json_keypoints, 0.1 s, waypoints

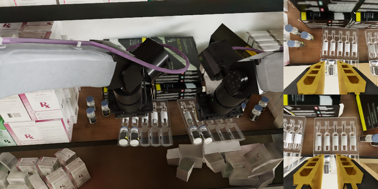R 317 -206 76, 40 2 -92, 4 -100 0, 23. L 327 -1 95, 41 -5 -91, -1 -100 5, 23. Camera -86 6 569, 70 -6 -71, -8 -100 0
{"right": {"points": [269.2, -208.7, 186.1, 316.5, -184.8, 76.3, 318.1, -228.0, 76.1]}, "left": {"points": [277.8, 4.6, 203.8, 327.0, -22.6, 95.7, 327.6, 20.0, 93.6]}}

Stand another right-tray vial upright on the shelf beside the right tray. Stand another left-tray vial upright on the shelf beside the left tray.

{"right": {"points": [276.1, -198.4, 182.6, 298.3, -182.6, 63.8, 299.3, -224.9, 65.9]}, "left": {"points": [298.4, 2.4, 184.0, 313.4, -22.6, 65.6, 314.9, 20.0, 64.5]}}
